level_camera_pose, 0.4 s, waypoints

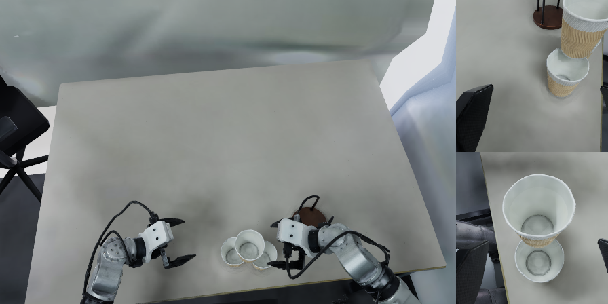R 89 848 204, -76 64 11, 15 0 99, 80. L -115 855 220, 82 49 30, 35 -1 -94, 81. Camera 1042, -2 88 47, 100 2 0
R522712301424564511515500599080 L471714305582549530535499406081

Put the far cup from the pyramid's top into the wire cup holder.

R510719303424565511515501599082 L471714305582549530535499406082
